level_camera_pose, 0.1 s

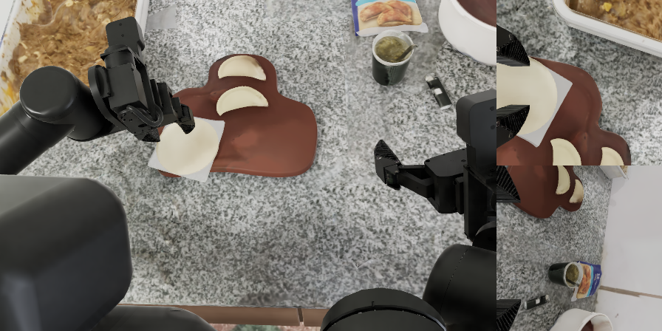R 164 656 341, -20 58 79, 97 1 24, 105. L -238 785 443, 0 97 23, 97 -5 22, 48. Camera 862, -11 90 42, 99 12 0
R541664335480558579597501524105 L441696361500597523597495522048

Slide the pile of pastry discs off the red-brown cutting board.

L442698361494598519595499532047
